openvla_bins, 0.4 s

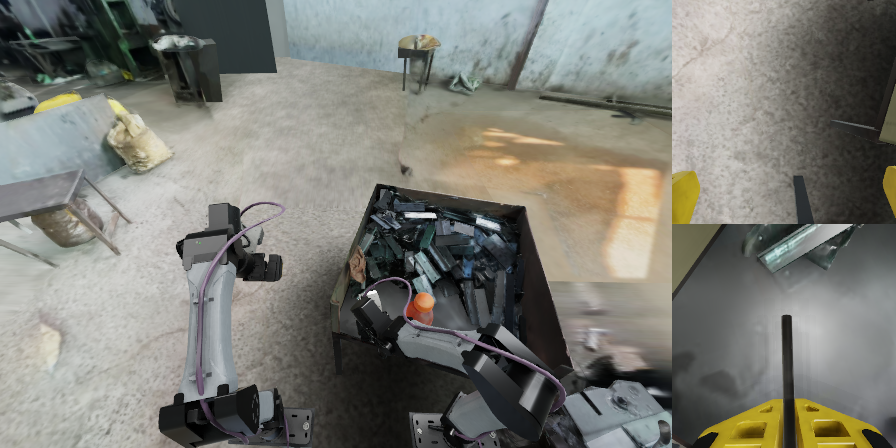R 107 309 832, -7 16 98, 98 -19 10, 6. L -206 119 667, 3 33 94, 100 -1 -3, 94. Camera 845, -2 -71 -71

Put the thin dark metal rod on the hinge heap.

132 83 86 141 149 150 4 128 128 128 128 128 128 255
